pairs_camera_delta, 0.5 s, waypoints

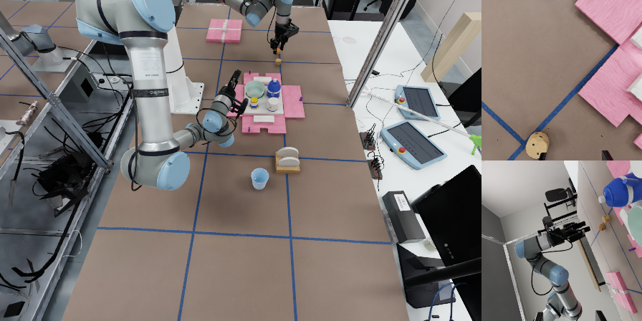R -18 -388 1139, 31 -78 54, -32 44 84, 57. L 231 -674 1510, 0 56 83, -75 55 -37, 59. Camera 1004, 0 -56 -83

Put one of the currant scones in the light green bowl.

R: position x=+0 y=+0 z=+0 rotation rx=-0.1 ry=+0.1 rz=+0.0 grip=-1 | L: position x=+24 y=-127 z=+132 rotation rx=-0.2 ry=-3.9 rz=-5.0 grip=-1
